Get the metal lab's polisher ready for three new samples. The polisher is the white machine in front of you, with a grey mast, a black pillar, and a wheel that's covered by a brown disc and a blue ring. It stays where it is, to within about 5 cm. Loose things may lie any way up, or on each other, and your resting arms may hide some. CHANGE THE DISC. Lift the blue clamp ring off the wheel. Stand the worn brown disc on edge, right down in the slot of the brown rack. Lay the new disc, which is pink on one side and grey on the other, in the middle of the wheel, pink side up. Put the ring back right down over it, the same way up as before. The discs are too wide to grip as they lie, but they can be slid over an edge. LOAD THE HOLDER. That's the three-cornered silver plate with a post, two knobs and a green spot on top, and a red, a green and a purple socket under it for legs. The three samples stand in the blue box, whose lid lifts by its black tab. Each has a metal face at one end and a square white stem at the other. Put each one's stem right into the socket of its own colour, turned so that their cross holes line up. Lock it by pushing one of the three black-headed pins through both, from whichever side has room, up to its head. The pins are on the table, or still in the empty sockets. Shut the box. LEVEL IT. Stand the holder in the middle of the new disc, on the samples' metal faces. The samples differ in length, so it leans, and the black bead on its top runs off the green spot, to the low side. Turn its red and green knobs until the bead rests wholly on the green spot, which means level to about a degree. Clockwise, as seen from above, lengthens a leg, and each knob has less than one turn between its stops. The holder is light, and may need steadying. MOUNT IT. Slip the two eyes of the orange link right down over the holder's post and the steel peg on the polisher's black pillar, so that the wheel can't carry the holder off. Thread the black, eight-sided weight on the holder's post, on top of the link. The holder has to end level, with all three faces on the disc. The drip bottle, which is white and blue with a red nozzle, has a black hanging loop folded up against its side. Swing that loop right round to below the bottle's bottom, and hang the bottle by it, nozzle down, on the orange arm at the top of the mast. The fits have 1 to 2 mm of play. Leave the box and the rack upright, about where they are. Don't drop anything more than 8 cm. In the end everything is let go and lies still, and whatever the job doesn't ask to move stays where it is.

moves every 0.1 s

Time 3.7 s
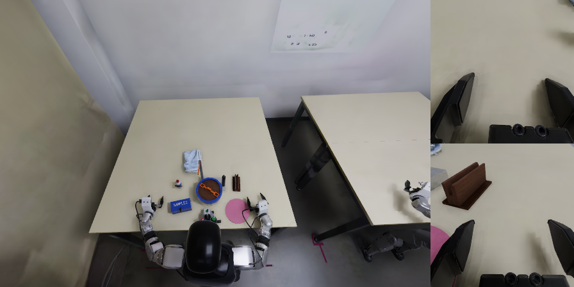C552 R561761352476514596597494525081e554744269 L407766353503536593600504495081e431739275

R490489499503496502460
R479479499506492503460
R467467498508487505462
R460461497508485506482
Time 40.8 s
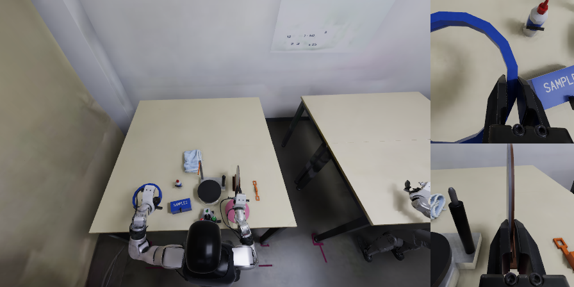C552 R535734356505501600600501495005e545748271 L423737339511574567599500484012e418720275

R505507515
R505506512
R504506511
R503505509
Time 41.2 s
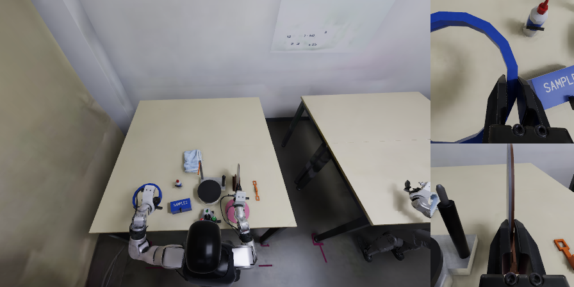C552 R536736360506502600600501494005e544748273 L423737339511574567599500484012e418720275

R502505506
R502507503
R502508502
R501506501
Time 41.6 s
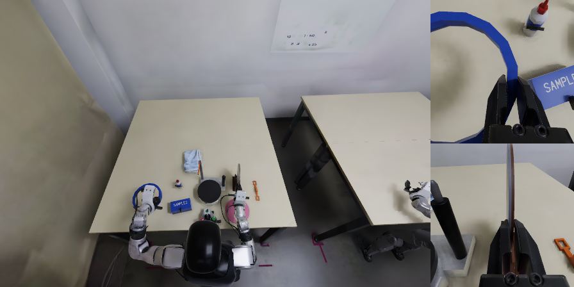C552 R537738361507501600600501493005e544748274 L423737339511574567599500484012e418720275

R500504501
hold
hold
hold
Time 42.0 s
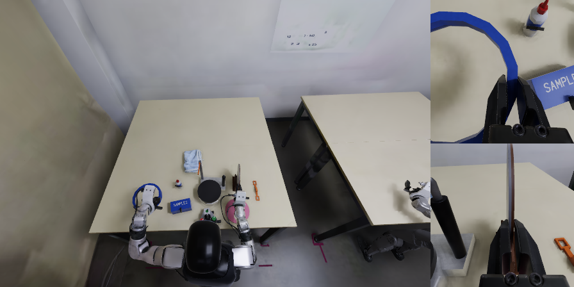C552 R537739361507501600600501493005e544748273 L423737339511574567599500484012e418720275

R499504500
R499506500
R500505500
R500505501
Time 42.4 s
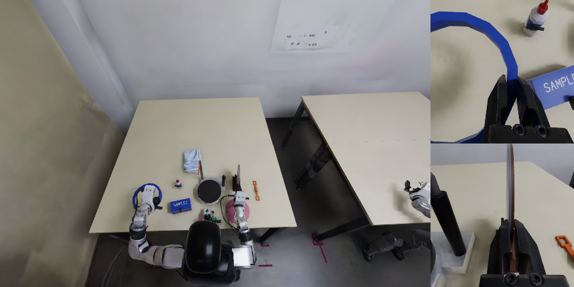C552 R537740361507501600600501493005e543748273 L423737339511574567599500484012e418720275

R500507501
R500507500
R500508500
R500508500
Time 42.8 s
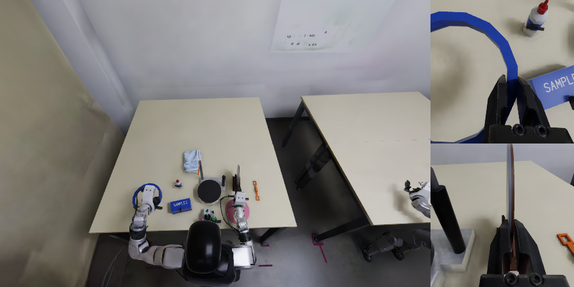C552 R536743361506501600600501494005e543748272 L423737339511574567599500484012e418720275

R501507500
R500507500
R500508500
R500508500
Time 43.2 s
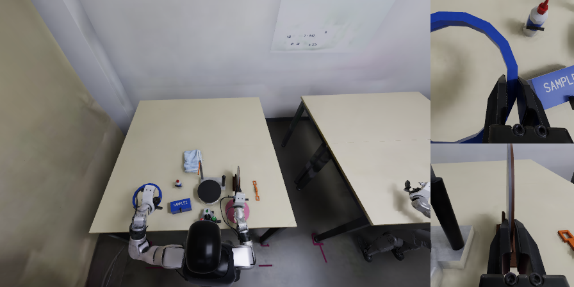C552 R536745361507501600600501493005e542748272 L423737339511574567599500484012e418720275

R500508500
R500508500
R500507500
R500507500
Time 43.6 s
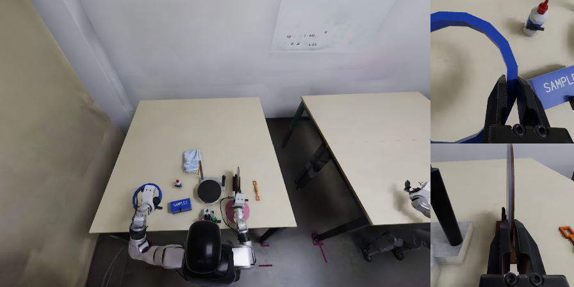C552 R536747361507501600600501493005e542749272 L423737339511574567599500484012e418720275

R500508500
R500507500
R500507500
R500508500
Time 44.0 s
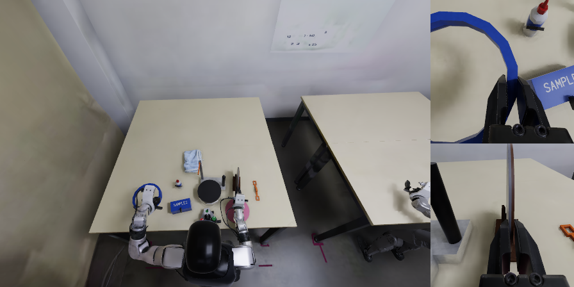C552 R536749361507500600600501493005e542749271 L423737339511574567599500484012e418720275

R500508500
R500507500
R500507500
R500507500497500500496
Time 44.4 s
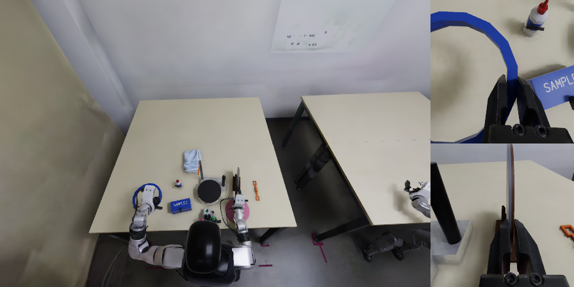C552 R537749361507499600600501493005e541749271 L423737339511574567599500484012e418720275

R500507500497500500496
R500507500497500500496
R500506500497500500496
R500506500497500500496
R500507500497500500496
R500506500497500500496
R500507500497500500496
R500507500497500500496
R500507500497500500496
R500507500497500500496
R500506500497500500496
R500506500497500500496
R500500500500500500496
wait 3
R500501500500500500522
R500501500500500500522
R500500500500500500517
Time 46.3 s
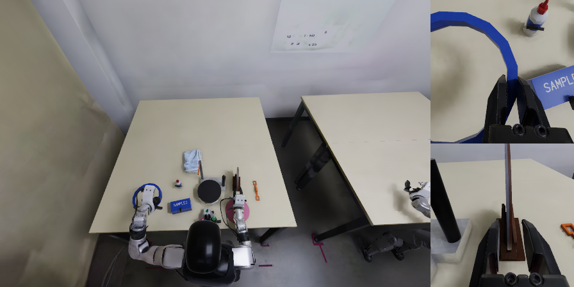C552 R536750361507500600600501493025e541749272 L423737339511574567599500484012e418720275

R500498500
R500497500
R500497500
R500497500
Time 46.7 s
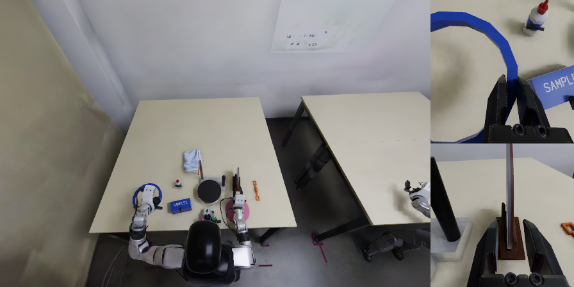C552 R536750361507500600600501493026e541749271 L423737339511574567599500484012e418720275

R500496500
R500496500
R500496498
R500496496
R499496485
R497496475
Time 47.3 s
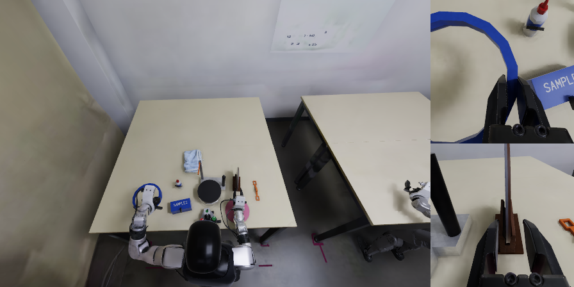C552 R537752358507502600600501493026e542749268 L423737339511574567599500484012e418720275

R489494470500492496500
R481491471499484491500
R474491476497475487500
R470492479495471486500
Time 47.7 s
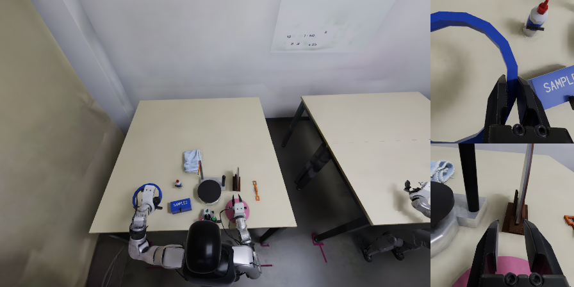C552 R533751349492505600599492508026e547747260 L423737339511574567599500484012e418720275

R474497482492469485500
R478502483489469486500
R489508485484472486500
R499510487482475487500
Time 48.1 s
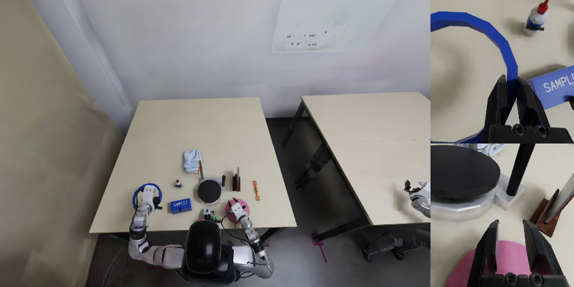C552 R525753342455526585583476551026e560739262 L423737339511574567599500484012e418720275

R515512492478479489500
R527512497476483491500
R536511507476487494500
R538508514477489498500
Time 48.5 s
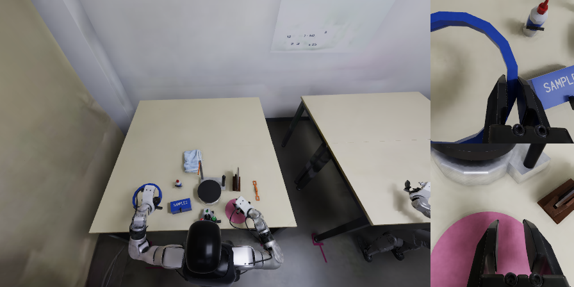C552 R532757342442553562565484574026e568730271 L423737339511574567599500484012e418720275

R532506521480488500500
R527507522482486501500
R516508521487485501500
R511509517490485500500
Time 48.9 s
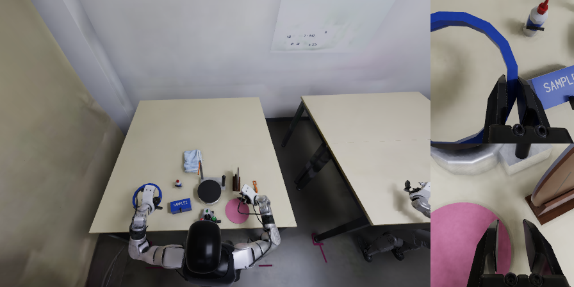C552 R537758350433561542551498586026e567726286 L423737339511574567599500484012e418720275

R504509510494488499500
R503507506497491498500
R502503503500495498500
R502498504501497499500
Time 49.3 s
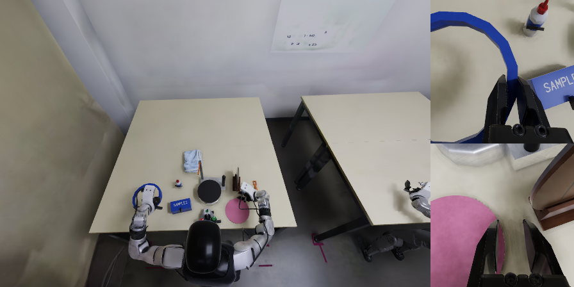C552 R536763352429565527538504592026e561725295 L423737339511574567599500484012e418720275

R501496504502497499500
R499496506502497500500
R500495506502498500500
R501495505
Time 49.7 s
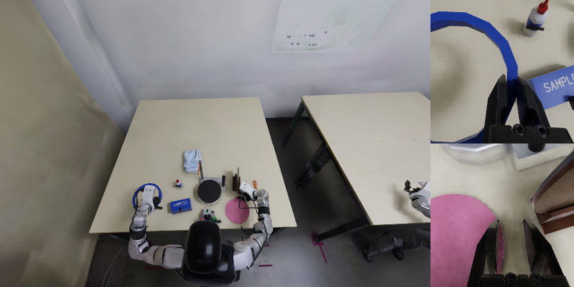C552 R536763352428565524535504594026e560724297 L423737339511574567599500484012e418720275

R502494504
R502493505
R502493505
R502493504
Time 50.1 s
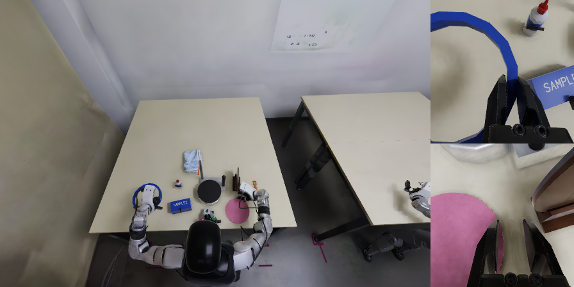C552 R536763352428566524535504594026e559724297 L423737339511574567599500484012e418720275

R501493505503501501500
R501493505503501501500
R502493505
R502493505
R501493505
R502493505
R502493505
R501493504
R502493505
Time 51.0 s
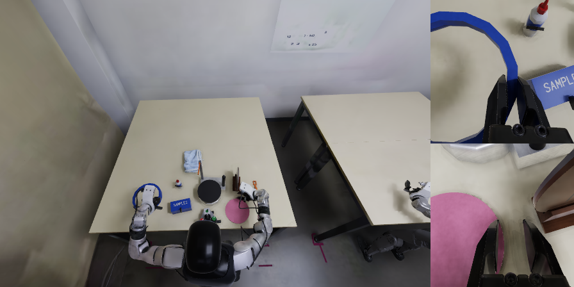C552 R536764352428566523534504594026e560724297 L423737339511574567599500484012e418720275

R501492505
R502492505
R502492505503501501500
R502492505503501501500
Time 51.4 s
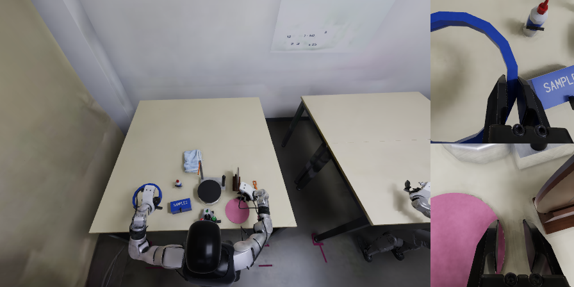C552 R535764352428566523534504594026e560724297 L423737339511574567599500484012e418720275

R503493505
R503493505503501501500
R503493505503501501500
R503493506502502501500
R502492506
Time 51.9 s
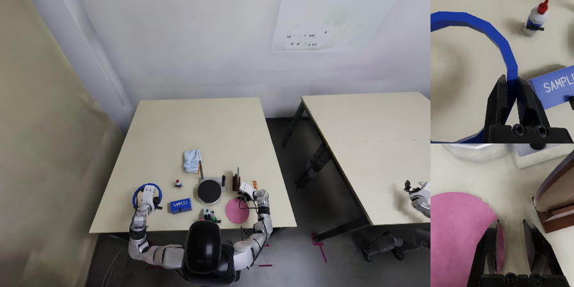C552 R536764352428566524534504594026e560724297 L423737339511574567599500484012e418720275

R502492505
R502492505
R501492505503501501500
R502492505503501501500
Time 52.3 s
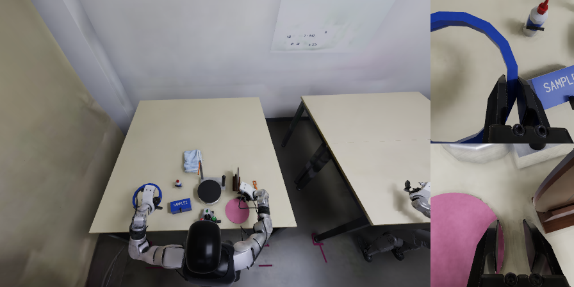C552 R536764352428566524535504594026e559724297 L423737339511574567599500484012e418720275

R502492505503501501500
R502492505503501501500
R502492505503501501500
R502492505503501501500
R502492505503501501500
R502492505503501501500
R502493505
R501495504
R501497502
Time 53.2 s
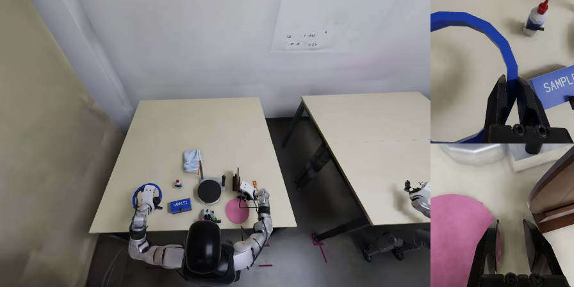C552 R536762353428565525535502594026e560724297 L423737339511574567599500484012e418720275

R500498501
R500498501
R501501502501501500474
R503504502501501501474
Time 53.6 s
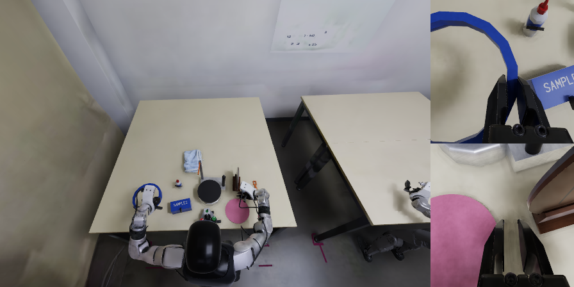C552 R536762353428565525535502594014e560724297 L423737339511574567599500484012e418720275

R503504502501501501487
R504505502
R504506502
R503506501
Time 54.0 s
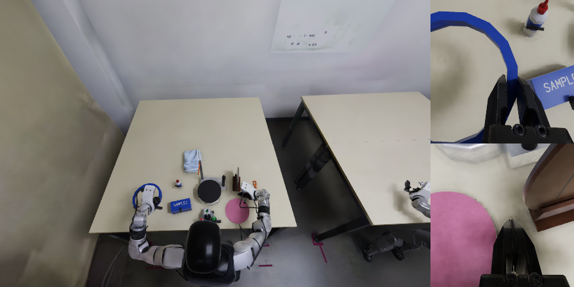C552 R537764354428564527536501593000e558724299 L423737339511574567599500484012e418720275

R503507500501500500500
R503507501
R502507501
R502508500
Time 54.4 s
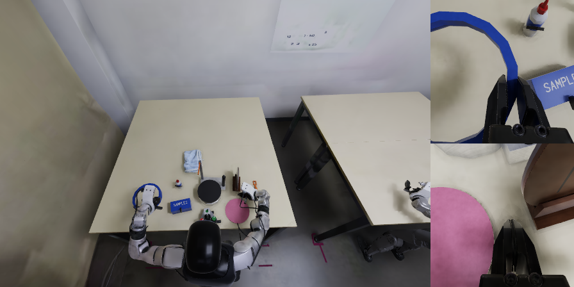C552 R538766354428563527536500593000e556724301 L423737339511574567599500484012e418720275

R502508499
R500508500
R501508499
R501509498
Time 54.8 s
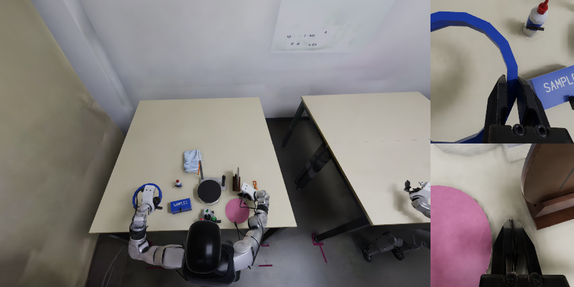C552 R537767355427562528536499593000e553723303 L423737339511574567599500484012e418720275

R502510498
R500500500500500500500
hold
hold
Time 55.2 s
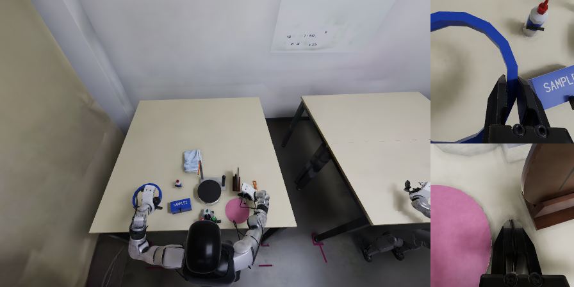C552 R537767355427562529535498593000e553723304 L423737339511574567599500484012e418720275

hold
R500502495
R500503491497500498500
R498503485496500498500
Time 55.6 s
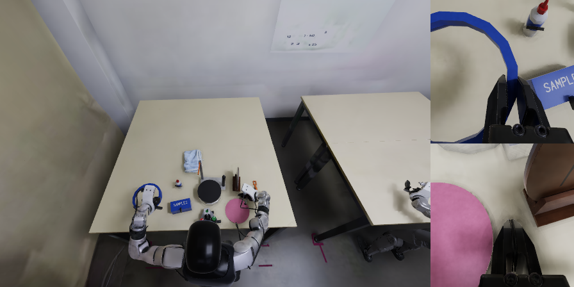C552 R538767353428563529536498593000e556724300 L423737339511574567599500484012e418720275

R495503481495499498500
R491503474496499500500
R490503468497500500500
R489502465497500501500
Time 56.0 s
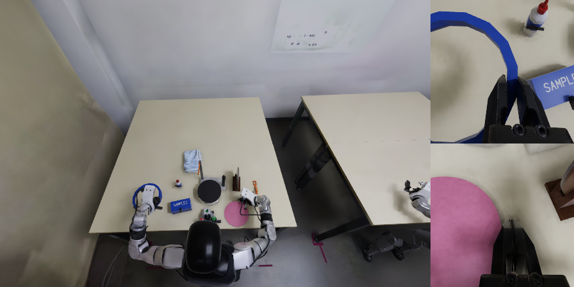C552 R537767345429565528535498594000e564728289 L423737339511574567599500484012e418720275

R489502465497500501500
R492502477497500501500
R495502482
R497503485
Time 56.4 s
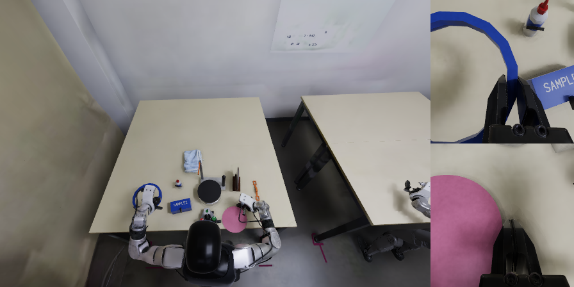C552 R534767338429565527535500594000e567728282 L423737339511574567599500484012e418720275

R499502486
R500502489
R501499495
R503495500
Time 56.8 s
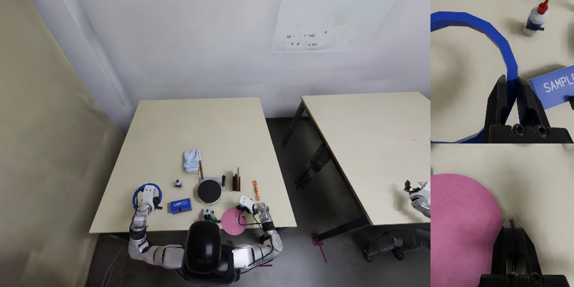C552 R534767335429565526535501594000e568727279 L423737339511574567599500484012e418720275

R503486503
R503477505
R502481504
R501489502
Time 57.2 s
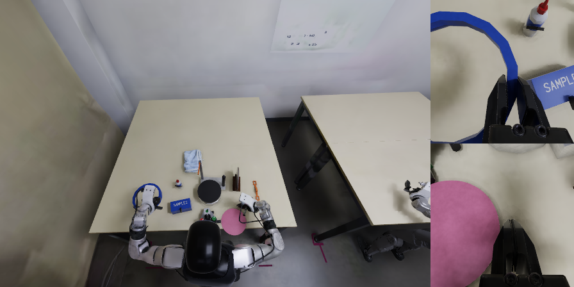C552 R535763336429566525535502594000e569725280 L423737339511574567599500484012e418720275

R500495501
R501496501
R501497501
R501497501
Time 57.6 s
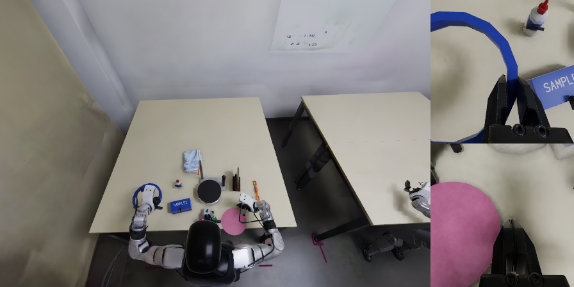C552 R534763336429566525535502594000e569725280 L423737339511574567599500484012e418720275

R501497501
R502497501
R501497501
R501497501
R501497501
R502497501
R501497501
R501497501
R501498501
R501498500
R501498500
R501498501
R501498501
R502499501
R502498501
R502499501
R502499501
R502498501
R501498501
R509498492506500497524
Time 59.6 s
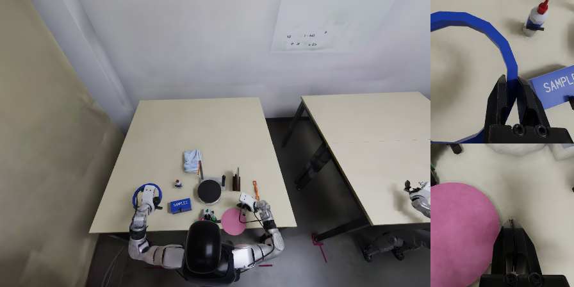C552 R535762336429566525535502594003e570725279 L423737339511574567599500484012e418720275

R518497484511500492524
R521494479519498487518
R518490482524496485500
R514489482529492483500
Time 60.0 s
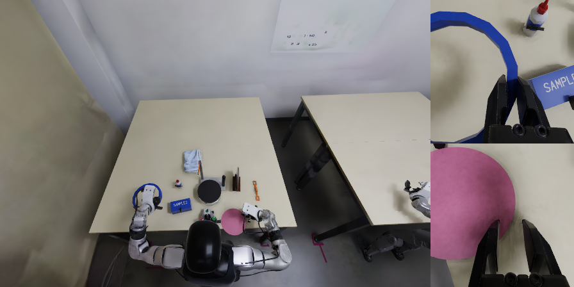C552 R542763326438570536532481593024e573720266 L423737339511574567599500484012e418720275

R511487483533490481500
R503485484536488483500
R497484484538486485500
R492483481539484491500
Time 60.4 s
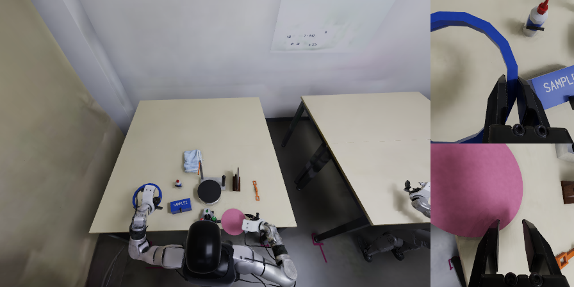C552 R544760319445562556515442580024e572717252 L423737339511574567599500484012e418720275

R490485475538483494500
R490488467537483498500
R492492461536485500500
R493501457534488500500
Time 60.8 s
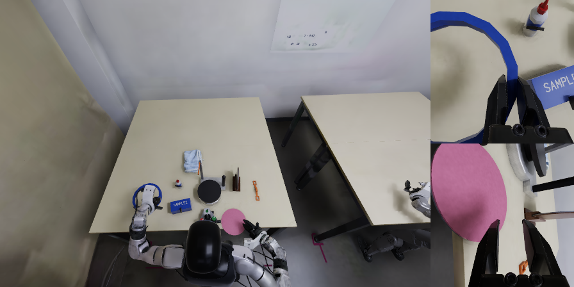C552 R541755312436536569505413549024e567723243 L423737339511574567599500484012e418720275

R494509455532491500500
R496517459526495499500
R497523462519497497500
R499523472511500496500e493495488
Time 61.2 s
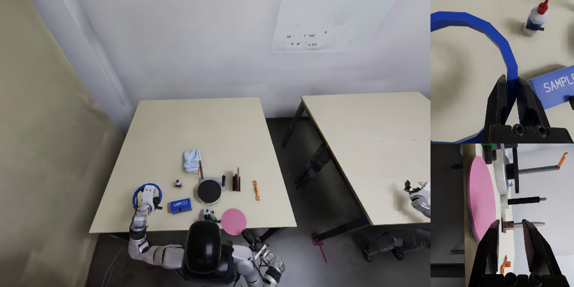C552 R539757300432505573503400509024e553735239 L423737339511574567599500484012e418720275

R497518481509500496500e501490489
R496512489505501499500
R496509491
R497509491500502500500
